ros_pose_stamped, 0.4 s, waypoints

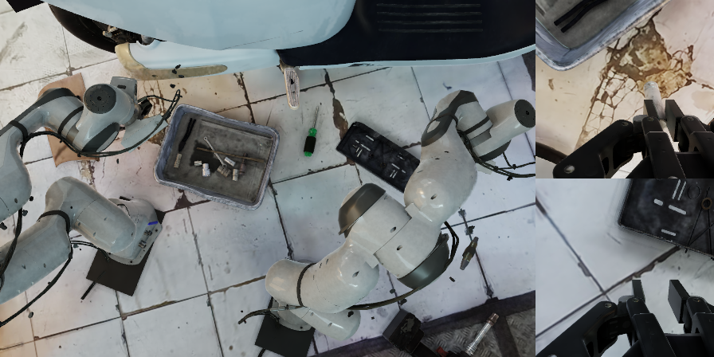R 558 -547 136, -4 18 -98, -7 98 18, 30. L 304 362 176, 11 15 -98, -84 54 -1, 16. Camera 118 -171 1338, 13 8 -99, 35 -94 -3
right_pose: {position: {x: 0.5582, y: -0.5467, z: 0.1359}, orientation: {x: 0.036, y: -0.995, z: -0.089, w: 0.015}}
right_gripper: {position: 0.0304}
left_pose: {position: {x: 0.3037, y: 0.3616, z: 0.1764}, orientation: {x: -0.478, y: 0.873, z: 0.040, w: 0.088}}
left_gripper: {position: 0.0163}

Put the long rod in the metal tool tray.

right_pose: {position: {x: 0.5584, y: -0.5467, z: 0.1359}, orientation: {x: 0.036, y: -0.995, z: -0.090, w: 0.016}}
right_gripper: {position: 0.0308}
left_pose: {position: {x: 0.3292, y: 0.2580, z: 0.1353}, orientation: {x: -0.425, y: 0.899, z: 0.048, w: 0.091}}
left_gripper: {position: 0.0000}
